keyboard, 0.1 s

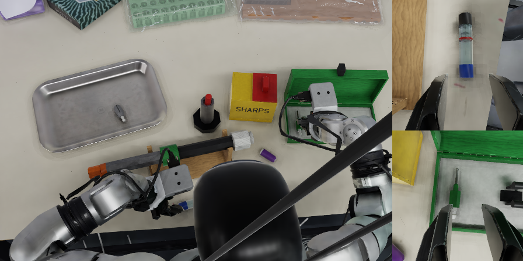R 260 847 494, -3 80 60, 100 -1 7, 28. L -39 852 307, 53 83 16, 28 0 -96, 39. Camera 908, 0 87 48, 100 0 0

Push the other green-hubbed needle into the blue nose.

R> a3 f2 k1 e1 x1 L> f1
